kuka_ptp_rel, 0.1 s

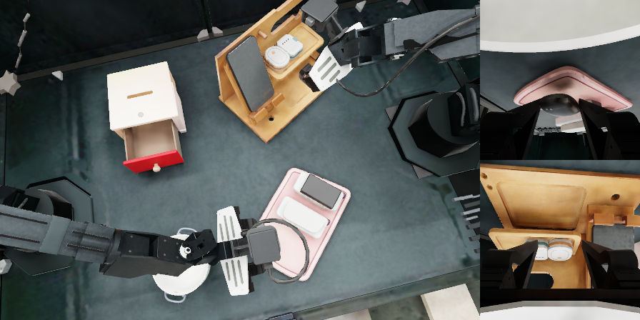R joints -21 -19 46 -30 40 55, 166 -187 123, 45 32 -83, -57 82 0, 54. L joints -25 16 25 -124 -19 108, -159 -2 42, -1 -66 -75, 100 -3 2, 47. Camera -181 22 665, 32 -3 -95, -22 -97 -5

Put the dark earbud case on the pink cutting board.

R: GRIP(55.2)
L: PTP_REL {A1 0.00, A2 -0.01, A3 0.00, A4 0.00, A5 0.04, A6 -0.06}
L: GRIP(28.5)
